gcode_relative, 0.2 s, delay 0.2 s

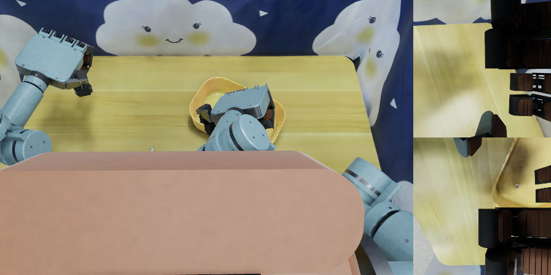R 377 -109 121, -49 -22 -85, -72 64 25, 86, tips -74 -60 117, -98 -159 118, -74 -172 114, -14 -81 62, 5 -92 52. L 508 274 167, 2 15 -99, 100 9 4, 21, tips -72 82 101, -70 109 105, -48 122 106, -12 82 60, 8 91 52. Camera 8 -14 846, 44 -2 -90, -1 -100 1

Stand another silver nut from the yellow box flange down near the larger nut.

T1 G91 G1 X10.9 Y-0.2 Z-0.8 A-0.5 B-3.3 C-0.3 S58.8
T1 M100 (index) -0.5 -0.9 0.1
T1 M100 (middle) -0.5 -1.0 0.1
T2 G91 G1 X0.0 Y0.0 Z0.0 A0.0 B0.0 C0.0 S21.5
